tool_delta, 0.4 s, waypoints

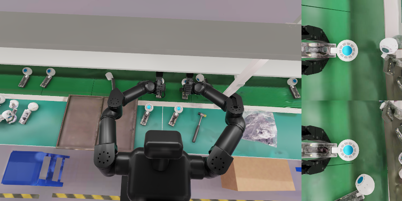R 288 1254 609, 3 94 34, 100 0 -10, 43. L 81 1255 619, 3 94 34, 100 1 -10, 43. Camera 1276, 1 92 39, 100 -1 0

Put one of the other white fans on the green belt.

R499500504498500501486 L499500503499501501486
